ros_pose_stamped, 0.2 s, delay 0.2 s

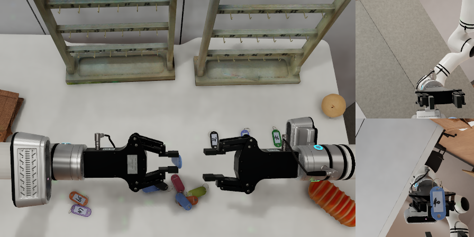R 271 -75 354, -3 100 9, -87 2 -49, 36. L 281 -13 338, 0 -100 0, -87 0 -50, 21. Camera 151 3 866, 36 -5 -93, -2 -100 4
right_pose: {position: {x: 0.2712, y: -0.0748, z: 0.3544}, orientation: {x: -0.587, y: 0.329, z: 0.383, w: 0.633}}
right_gripper: {position: 0.0357}
left_pose: {position: {x: 0.2806, y: -0.0129, z: 0.3381}, orientation: {x: 0.356, y: -0.612, z: 0.611, w: 0.353}}
left_gripper: {position: 0.0206}

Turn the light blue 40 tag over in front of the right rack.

right_pose: {position: {x: 0.2870, y: -0.0539, z: 0.3270}, orientation: {x: -0.575, y: 0.329, z: 0.385, w: 0.642}}
right_gripper: {position: 0.0362}
left_pose: {position: {x: 0.2803, y: -0.0131, z: 0.3378}, orientation: {x: 0.355, y: -0.613, z: 0.611, w: 0.353}}
left_gripper: {position: 0.0156}
